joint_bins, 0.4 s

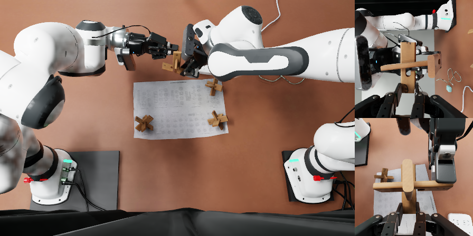R joints -15 -1 70 -132 37 153 -58, 320 -9 258, 1 50 -87, 99 -9 -4, 27. L joints 88 -23 -116 -134 -119 84 -130, 374 25 312, -18 -98 0, 1 0 -100, 27. Camera -165 29 1102, 33 -1 -94, -1 -100 1

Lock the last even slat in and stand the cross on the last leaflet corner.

126 125 128 131 107 118 147 1 128 128 128 128 128 128 128 1
